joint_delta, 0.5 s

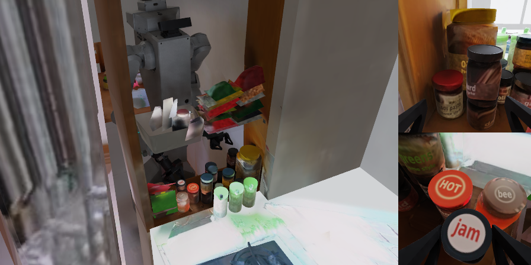R joints 21 -8 5 112 3 -34 16, 473 -154 107, 76 29 -58, 35 -94 -1, 54. L joints -43 9 -10 -111 0 -22 -23, 341 213 134, 99 16 -1, 16 -99 0, 84. Camera 1735 -724 1374, -73 39 -56, 48 88 0

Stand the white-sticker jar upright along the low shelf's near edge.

R509502507511504503497481 L500500500500500500500501
